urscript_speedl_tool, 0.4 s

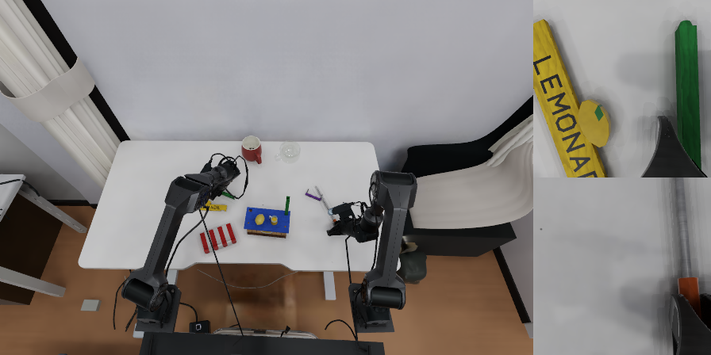R 272 1076 443, -19 86 47, 93 0 37, 11. L -222 1070 601, -38 91 19, 39 -3 92, 31. Camera 1090, -1 85 52, 100 1 0

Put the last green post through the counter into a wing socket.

speedl(in_tool([0.000, 0.000, 0.000, 0.00, 0.00, 0.00]), a=5) # right
rq_move(255) # right
speedl(in_tool([-0.001, 0.001, -0.001, 0.01, -0.01, 0.02]), a=5) # left
rq_move(255) # left
